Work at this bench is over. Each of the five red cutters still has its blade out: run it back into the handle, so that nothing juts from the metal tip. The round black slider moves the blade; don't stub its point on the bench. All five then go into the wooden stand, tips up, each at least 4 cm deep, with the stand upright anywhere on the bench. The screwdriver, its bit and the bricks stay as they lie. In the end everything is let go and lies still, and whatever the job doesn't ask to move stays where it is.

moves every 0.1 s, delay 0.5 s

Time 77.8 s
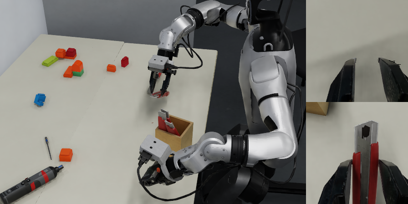C536 R496682505480581445406499533026e541635555 L486692423435570530542500591023e560650409

R496463482477503509490
R495465482477503509490
R495467483477503509490
R495470483477503509490
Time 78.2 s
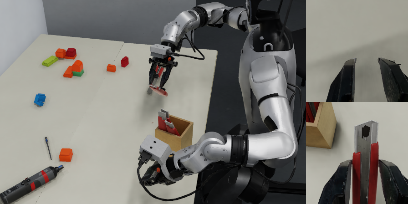C536 R494672500469564430408499539026e545639558 L486692423435570530542500591023e560650409

R496471484477503509490
R498478489485502507490
R500483494492500504490
R501488497496499502490
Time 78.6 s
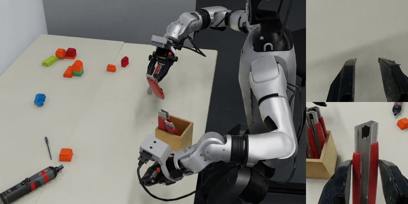C536 R492662494459539418411501545026e547644559 L486692423435570530542500591023e560650409

R502491497497499501490
R501491497497499501490
R502492497497499501490
R502493498
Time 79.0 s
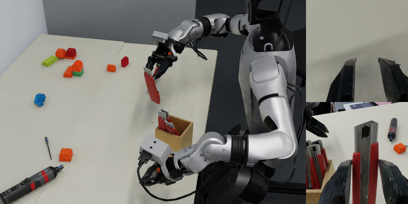C536 R490658491454525415412503548026e548647558 L486692423435570530542500591023e560650409

R502495498
hold
hold
hold
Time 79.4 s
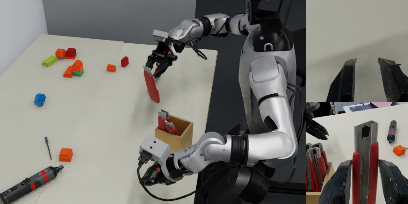C536 R490657491455524414412503547026e548647558 L486692423435570530542500591023e560650409

hold
R509496490499500501490
R519491480499500502490
R527489472498500502490
